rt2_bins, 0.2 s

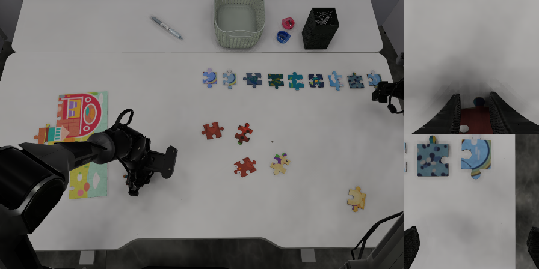R 502 -527 76, 36 2 -93, 3 -100 -1, 99. L 269 141 13, -1 -5 -100, -99 12 0, 24. Camera -5 0 863, 42 0 -91, 3 -100 2

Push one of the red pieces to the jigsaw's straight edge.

0 128 128 128 128 128 128 1 128 138 128 128 128 125 194
